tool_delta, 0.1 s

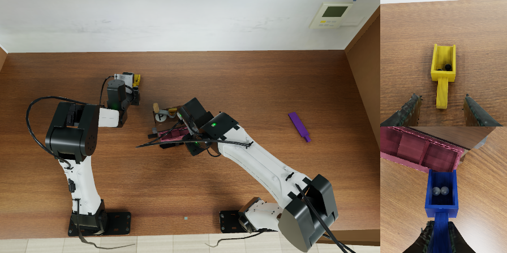R 32 723 288, -15 95 28, 85 -3 53, 11. L -234 838 575, 8 50 86, 100 0 -9, 40. Camera 878, 1 90 43, 100 -2 0

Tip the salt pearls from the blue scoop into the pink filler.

R513497495503490498489 L500500500500500500499
